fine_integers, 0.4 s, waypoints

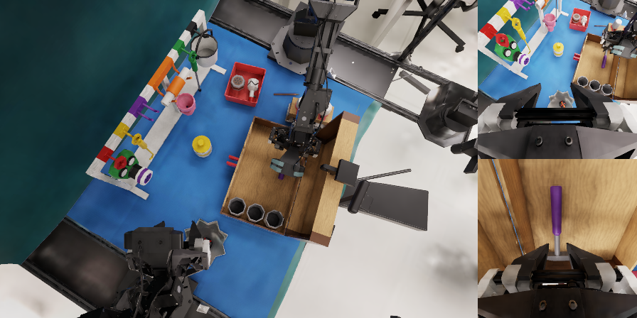R -137 -106 34, 0 0 -100, 98 19 0, 34. L -1 254 282, 35 -61 -71, -86 -51 1, 59. Camera -118 201 891, 12 -22 -97, -87 -49 0
-13699,-10601,3356,19946,24260,20,3412,-123,25409,28174,22523,-12787,9261,5885

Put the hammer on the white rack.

-13789,-10653,2120,19922,24263,-21,3506,-122,25412,28165,22515,-12801,9261,5990
